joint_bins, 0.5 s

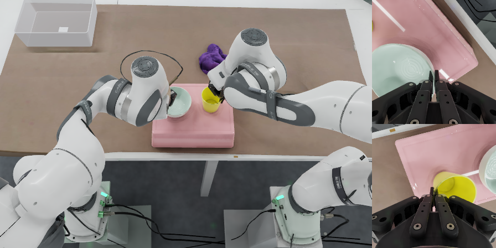R joints 33 -27 9 -145 11 126 -129, 302 -100 167, 3 13 -99, 23 96 13, 3. L joints -10 -45 -43 -153 -32 124 107, 259 104 143, 15 -8 -98, -71 68 -17, 6. Camera -276 30 1121, 45 0 -89, 1 -100 1

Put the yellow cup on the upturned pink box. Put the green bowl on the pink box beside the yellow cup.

128 129 127 129 128 126 127 106 128 128 128 128 128 128 128 106
